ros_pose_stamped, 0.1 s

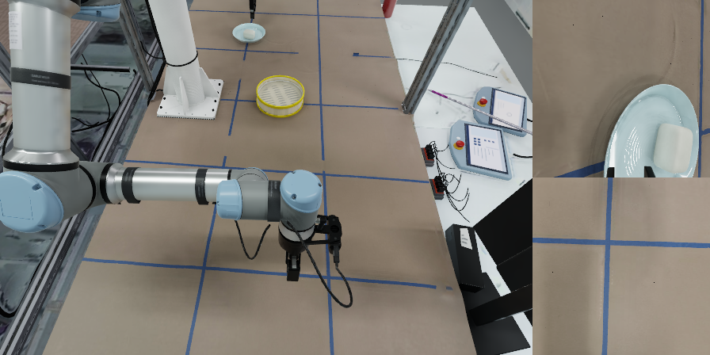R 464 -832 209, 0 -4 -100, 2 -100 4, 87. L 221 639 66, -1 -60 -80, -1 -80 60, 28. Camera 420 -1127 996, -4 57 -82, 100 7 0
right_pose: {position: {x: 0.4644, y: -0.8322, z: 0.2093}, orientation: {x: 1.000, y: 0.010, z: 0.000, w: 0.022}}
right_gripper: {position: 0.0873}
left_pose: {position: {x: 0.2206, y: 0.6390, z: 0.0659}, orientation: {x: 0.949, y: -0.005, z: -0.001, w: 0.314}}
left_gripper: {position: 0.0278}

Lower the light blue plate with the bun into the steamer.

left_pose: {position: {x: 0.2065, y: 0.6622, z: 0.0484}, orientation: {x: 0.949, y: -0.005, z: -0.001, w: 0.315}}
